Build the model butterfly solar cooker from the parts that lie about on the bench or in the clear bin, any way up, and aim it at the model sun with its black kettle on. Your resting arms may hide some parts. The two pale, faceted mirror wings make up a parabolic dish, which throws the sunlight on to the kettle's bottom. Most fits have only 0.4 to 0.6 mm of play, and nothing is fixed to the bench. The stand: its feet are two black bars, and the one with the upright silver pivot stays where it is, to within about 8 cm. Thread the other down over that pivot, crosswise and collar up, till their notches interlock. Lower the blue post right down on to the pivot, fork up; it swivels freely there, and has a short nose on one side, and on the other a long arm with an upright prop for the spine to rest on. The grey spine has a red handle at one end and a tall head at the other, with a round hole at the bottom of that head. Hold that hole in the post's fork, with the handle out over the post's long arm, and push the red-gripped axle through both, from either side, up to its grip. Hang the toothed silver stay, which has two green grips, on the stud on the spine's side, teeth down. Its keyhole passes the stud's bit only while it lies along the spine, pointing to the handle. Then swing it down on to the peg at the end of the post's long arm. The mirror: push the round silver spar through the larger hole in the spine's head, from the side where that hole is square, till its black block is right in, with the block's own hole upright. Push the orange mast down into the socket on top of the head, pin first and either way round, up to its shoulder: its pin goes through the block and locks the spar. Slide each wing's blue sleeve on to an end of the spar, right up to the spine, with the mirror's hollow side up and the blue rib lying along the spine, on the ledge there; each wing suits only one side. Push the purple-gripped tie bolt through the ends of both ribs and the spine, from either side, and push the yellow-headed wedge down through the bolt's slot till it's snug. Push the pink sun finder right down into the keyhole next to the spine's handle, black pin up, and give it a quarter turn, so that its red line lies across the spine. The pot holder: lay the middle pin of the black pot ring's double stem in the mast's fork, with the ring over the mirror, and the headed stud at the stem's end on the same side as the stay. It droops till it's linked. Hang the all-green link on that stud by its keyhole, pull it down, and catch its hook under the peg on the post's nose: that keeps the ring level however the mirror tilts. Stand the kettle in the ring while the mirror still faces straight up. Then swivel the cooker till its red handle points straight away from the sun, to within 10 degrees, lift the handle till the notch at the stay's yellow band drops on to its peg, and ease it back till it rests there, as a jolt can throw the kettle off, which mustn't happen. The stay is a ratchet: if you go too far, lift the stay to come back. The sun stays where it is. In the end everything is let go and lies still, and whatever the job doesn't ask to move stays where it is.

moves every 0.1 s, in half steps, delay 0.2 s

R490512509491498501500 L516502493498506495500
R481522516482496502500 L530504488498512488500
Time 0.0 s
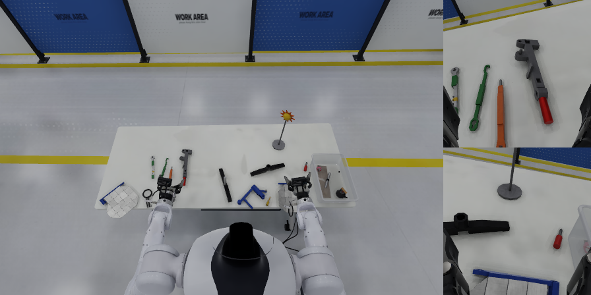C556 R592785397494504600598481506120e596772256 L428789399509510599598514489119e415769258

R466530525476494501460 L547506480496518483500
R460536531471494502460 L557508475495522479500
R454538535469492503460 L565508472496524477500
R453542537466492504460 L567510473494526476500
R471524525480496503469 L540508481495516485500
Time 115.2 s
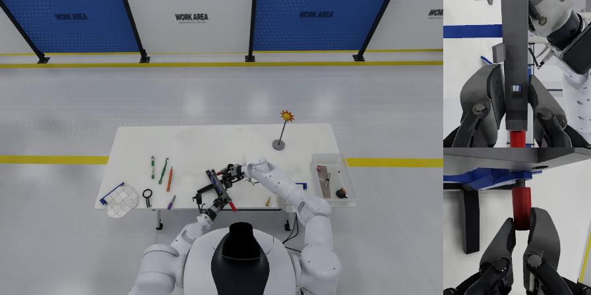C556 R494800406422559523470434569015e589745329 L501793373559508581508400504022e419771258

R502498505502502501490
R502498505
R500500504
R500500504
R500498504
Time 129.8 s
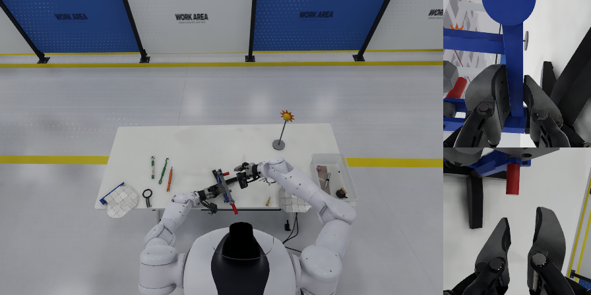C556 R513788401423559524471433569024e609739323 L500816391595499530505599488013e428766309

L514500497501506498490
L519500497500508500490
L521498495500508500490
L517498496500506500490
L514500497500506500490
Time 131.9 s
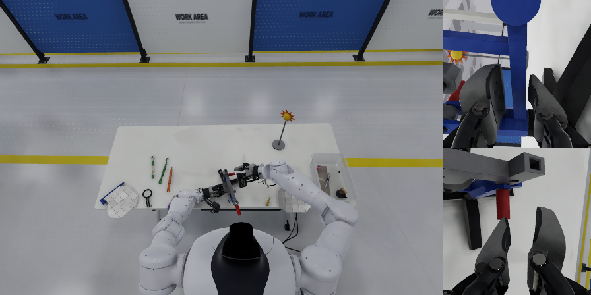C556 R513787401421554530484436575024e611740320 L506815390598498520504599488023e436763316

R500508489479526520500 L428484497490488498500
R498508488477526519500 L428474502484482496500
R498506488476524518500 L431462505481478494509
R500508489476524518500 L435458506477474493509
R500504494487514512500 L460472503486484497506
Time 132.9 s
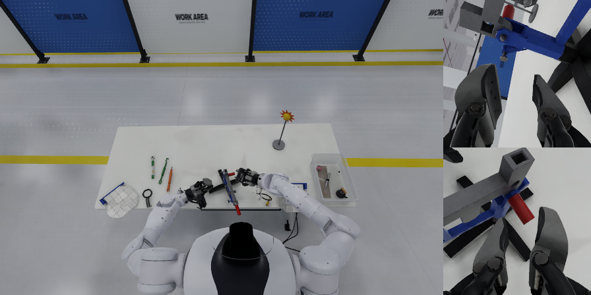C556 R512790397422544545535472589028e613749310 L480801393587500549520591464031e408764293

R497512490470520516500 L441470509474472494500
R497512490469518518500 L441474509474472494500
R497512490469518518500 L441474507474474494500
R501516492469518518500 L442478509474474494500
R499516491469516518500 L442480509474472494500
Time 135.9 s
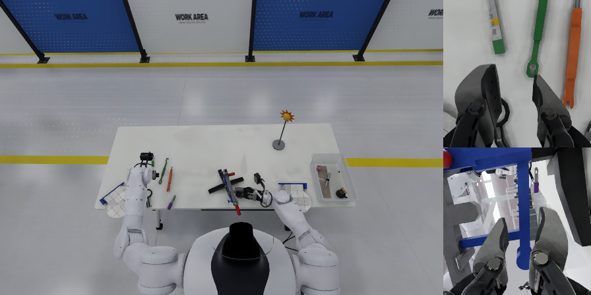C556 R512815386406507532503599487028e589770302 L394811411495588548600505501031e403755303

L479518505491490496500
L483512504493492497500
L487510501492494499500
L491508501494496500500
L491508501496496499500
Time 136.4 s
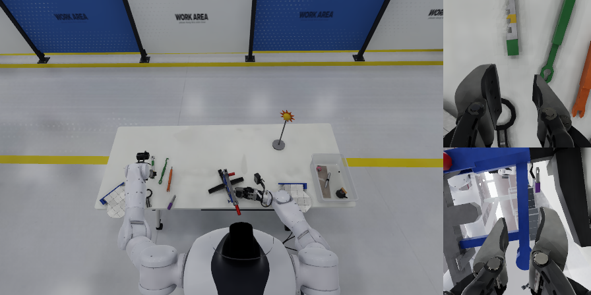C556 R512815386406507532502599486028e588770302 L389816412494591540599502510031e405753310

L489508500494494498500
L487510499494494500500
L491506501
L494504500
hold
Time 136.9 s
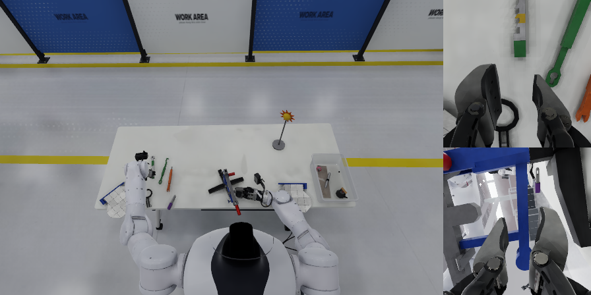C556 R512815386406507532502599486028e588770302 L387818413493593536599502515031e407751314

hold
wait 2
R485502505501498498500 L500514504
R468504509501496498500 L503530510498498499500
R454504512501494498500 L507544514
R452506513501494498500 L506548517
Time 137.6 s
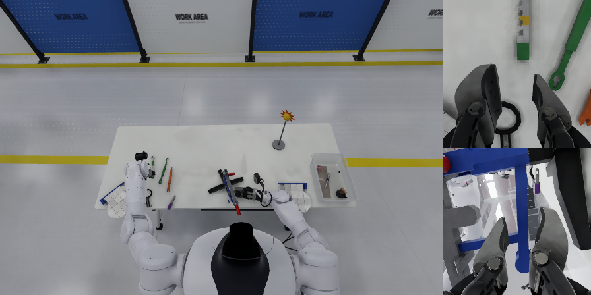C556 R510815387405507532503599486028e586769304 L386820413492593535599502515031e408750316

R461506512 L505542515
R468506511 L503532510
R481506505 L502518507
R488502502 L500510504
R497502501 L501504503
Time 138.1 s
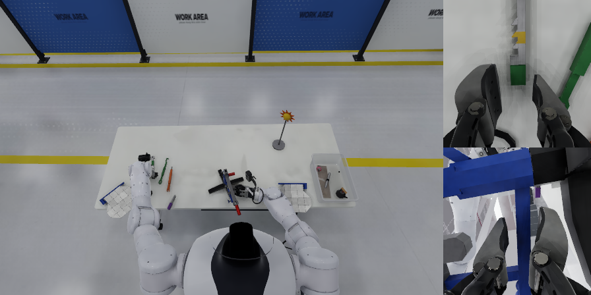C556 R500816390405507529503599487028e578768310 L387830417493593535599502515031e414747324

hold
R498502499500498500471 L500500500500500500469
R498502499500498500471 L500500500500500500469
R500502500501500498483 L500500500500500500481
R500502500501500498488 L500500500500500500487
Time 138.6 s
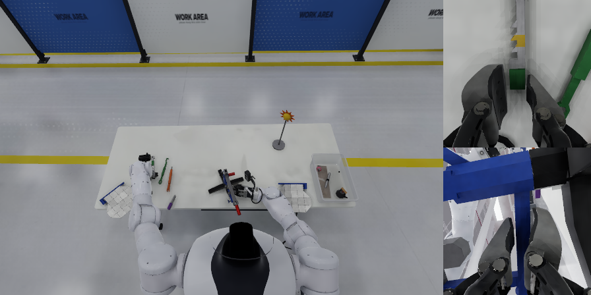C556 R499816390404507528503599487015e577767311 L387831417493594535599502516016e415745326

R500502500500500500488 L500500500500500500487
R501502498500500500488 L500500500500500500487
hold
hold
L501494498
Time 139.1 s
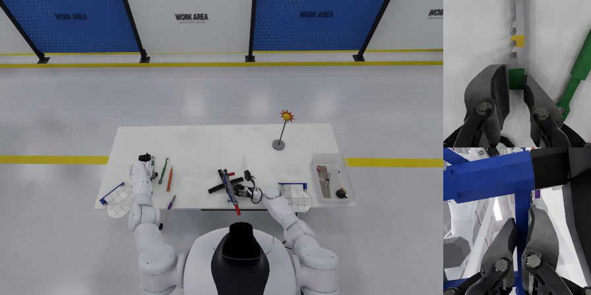C556 R499816390404507529504599487012e577767311 L387831417493594535599502516014e415745326

L501488496
L497480497
L495476496
L495480496
L497484497
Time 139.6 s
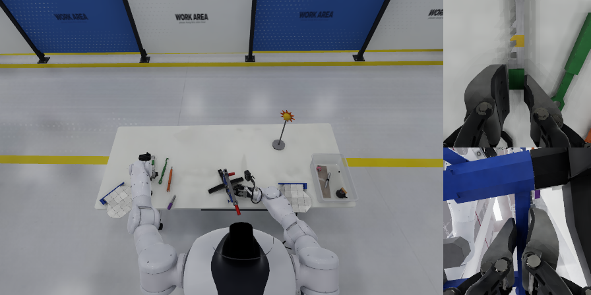C556 R499816390404507529504599487012e577767311 L388828417493594534599502515014e414747324

L495486496
L496484499
L496488499
L496488499
L496486499
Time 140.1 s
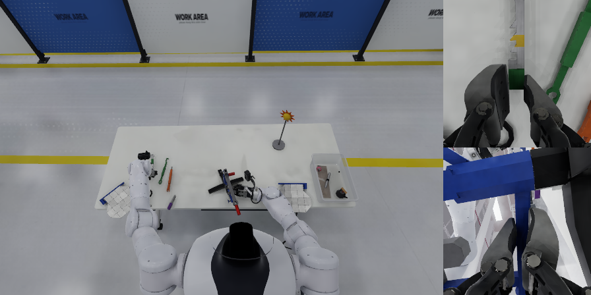C556 R499816390404507529504599488012e577767311 L388824417493594535599502515014e412748321

L494488498
L496494499
L494500498
L496500499
L496500499
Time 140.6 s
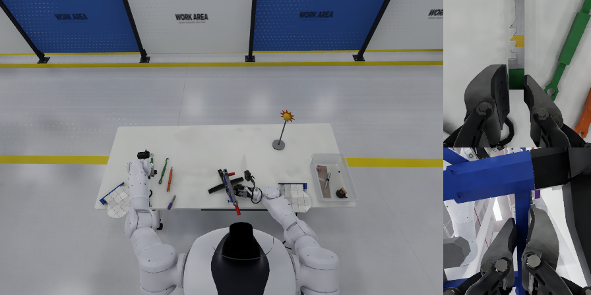C556 R499816390404507529504599488012e577767311 L388822417493593535599502515014e411749319

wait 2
L505500476507502498490
L515500452513506499490
L518508428515510500490
L524508423518510498490
L520506428518510498490
L522506427516510498490
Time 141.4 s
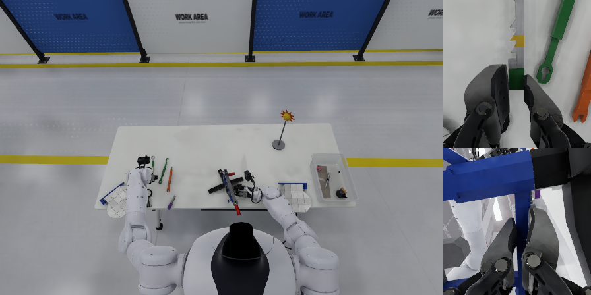C556 R499816390404507529504599488012e577767311 L391822408496590544599499511014e405756304

L525506426516510498490
L530504426517512496490
L519506447510508497490
L521504448510508497490
L528498445515512495490
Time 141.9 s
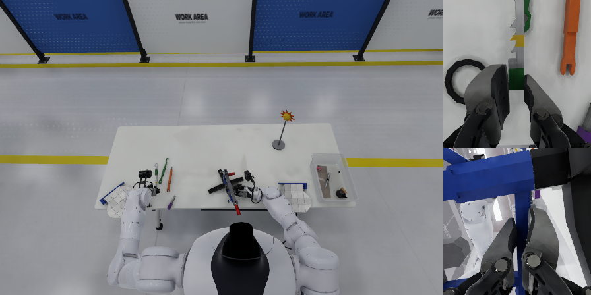C556 R499816390404507529504599488012e577767311 L398822392503582558600494502014e400761278

L533504427516514493490
L521506448508508497490
L524504449509508495490
L537496446514514491490
L541502430513514490490
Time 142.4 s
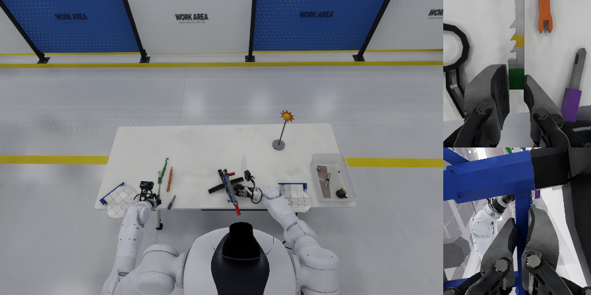C556 R499816390404507529504599488012e577767311 L404821380512574566599491492014e399759261

L526506452507508494490
L528502455507510492490
L540494449513514490490
L546500434511516487490
L528502455506510491490
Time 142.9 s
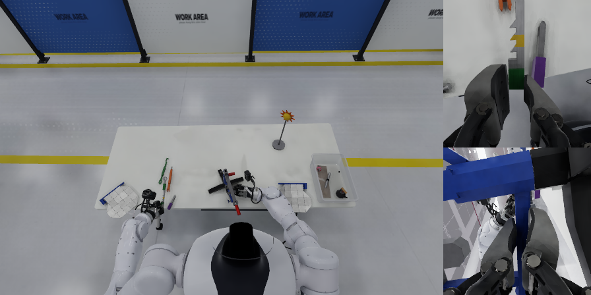C556 R499816390404507529504599488012e577767311 L412820368525565572597486480014e401755248

L529500460506510490490
L544492455510514485490
L546498445509516484490
L549496446507516483490
L552494450506516481490
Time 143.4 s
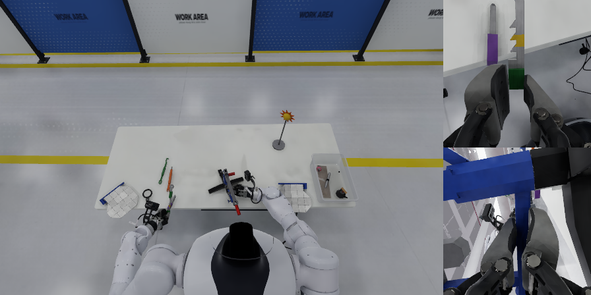C556 R499816390404507529504599488012e577767311 L422818357541554573591478466014e403751239

L546496456505514483490
L549496459502514479490
L557494458501516477490
L547496467501514481490
L548494472498512478490e475486514
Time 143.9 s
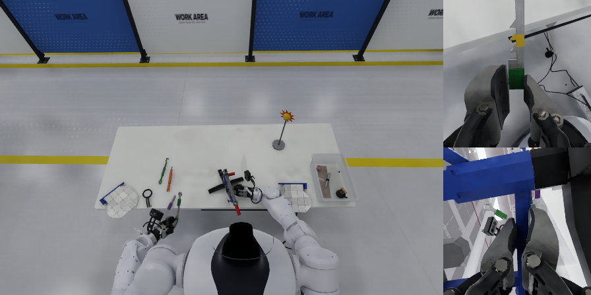C556 R499816390404507529504599488012e577767311 L436816346559542569580465452014e403749235

L559490470498514473490e466484521
L547496474497514481490
L549496479493512480490
L560486485493512474490
L548492489495510481490e472494532
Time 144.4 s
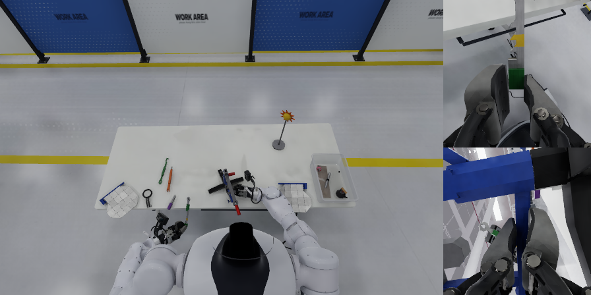C556 R499816390404507529504599488012e577767311 L448813339574530561566450444014e399747238

L548492493493508480490e467494541
L560490489488512471490
L546492492491508479490
L545494501490506483490
L561486503484506474490e490512541
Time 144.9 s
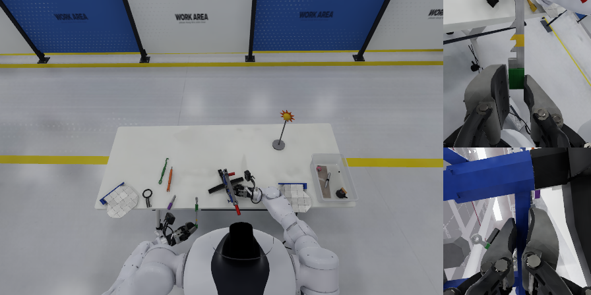C556 R499816390404507529504599488012e577767311 L462810336584516553548433444014e395748246

L545490501490506481490e488506536
L543492504488504482490
L558488510480502475490
L547492506488502482490
L545492511487500484490
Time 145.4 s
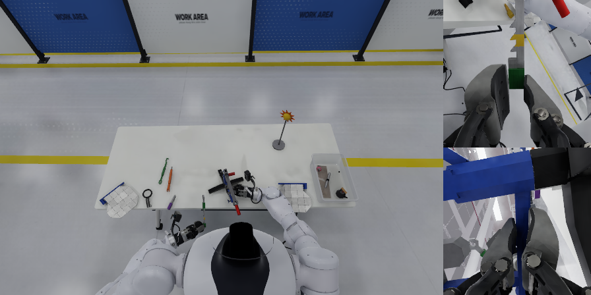C556 R499816390404507529504599488012e577767311 L474807337587506548533419452014e395751252

L557488518477498478490e510520528
L547488512485500483490e506514524
L546488514486498486490
L557486525477494482490
L547486517484498485490
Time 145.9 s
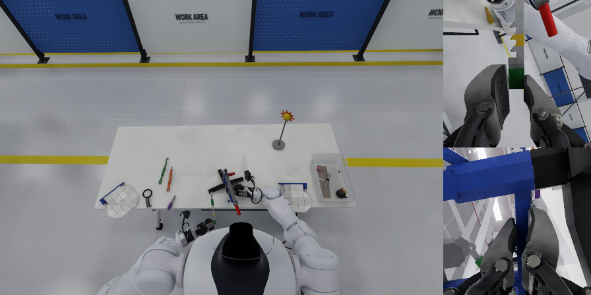C556 R499816390404507529504599488012e577767311 L485805340587500549520408465014e397756258

L545484518485498488490
L546490525479494487490
L549484522482496486490
L540486518485496488490
L532488517488496491490
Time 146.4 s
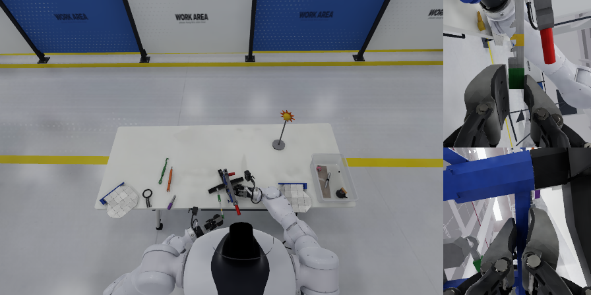C556 R499816390404507529504599488012e577767311 L496803346585499553510402484014e402761260

L527492513490496494490
L522492511491498494490
L518492509493498495490
L515492506
L515492506497498497490
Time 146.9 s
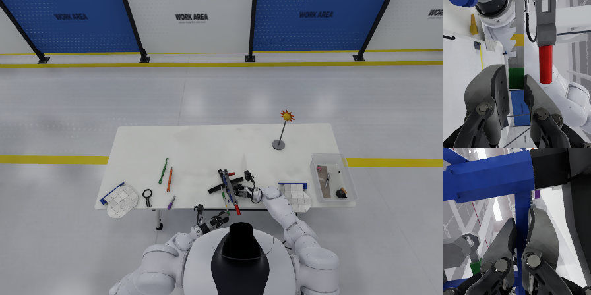C556 R499816390404507529504599488012e577767311 L502801350583500556505400494014e405764261

L514494508495498496490
L515494510493498495490
L512494507
L508494501
L504496500
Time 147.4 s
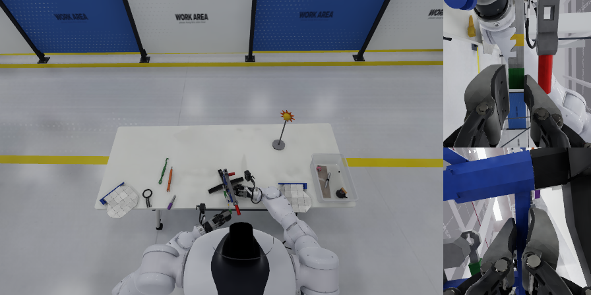C556 R499816390404507529504599488012e577767311 L505801352582501558502400498014e407765262

L504496500
L504496500
L503498499
hold
hold
L503500503500498500490
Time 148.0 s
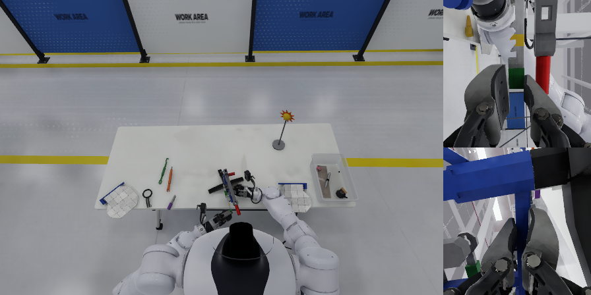C556 R499816390404507529504599488012e577767311 L506800352582501558502400499014e408766262

L507500505
L510500506500496500490
L512502507
L507502503
L507502503
L511502504
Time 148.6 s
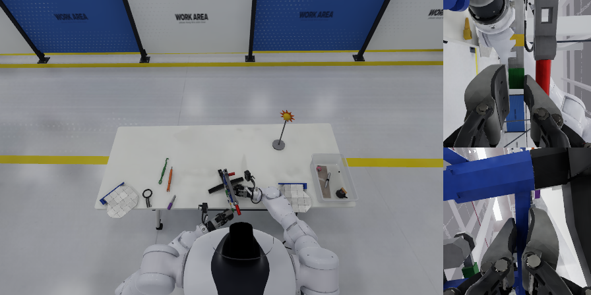C556 R499816390404507529504599488012e577767311 L508800353581500559502400499014e410767262

L509502504
L505502504
L506502502
L506502502
L504502501
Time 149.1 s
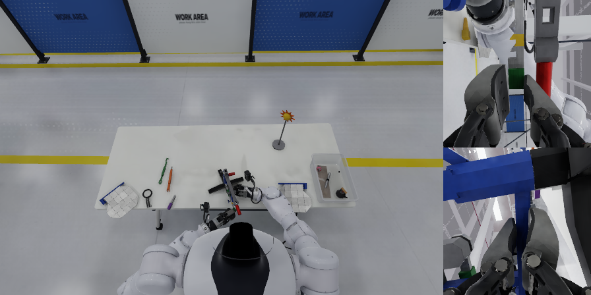C556 R499816390404507529504599488012e577767311 L510800353581500559502400499014e411768262

hold
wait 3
L499508502506500502490
L499512502509500504490
L497516501510500502490
L497514501512500503490
